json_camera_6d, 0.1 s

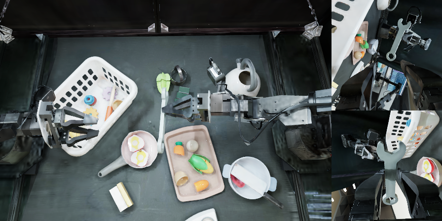R 5 -1 530, -97 -2 24, 23 24 95, 21. L -176 41 522, 96 -4 29, 21 -59 -78, 44. Camera 701, 0 -31 -95
{"right": {"position": [0.005, -0.001, 0.530], "rotation": [0.073, -0.972, 0.224, 0.225, 0.235, 0.946], "gripper": 0.021}, "left": {"position": [-0.176, 0.041, 0.522], "rotation": [-0.197, -0.805, 0.559, 0.211, -0.592, -0.778], "gripper": 0.044}}

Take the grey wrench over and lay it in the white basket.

{"right": {"position": [-0.036, 0.019, 0.496], "rotation": [0.010, -0.934, 0.357, 0.033, 0.357, 0.934], "gripper": 0.000}, "left": {"position": [-0.136, 0.073, 0.492], "rotation": [-0.163, -0.873, 0.460, 0.079, -0.477, -0.875], "gripper": 0.045}}
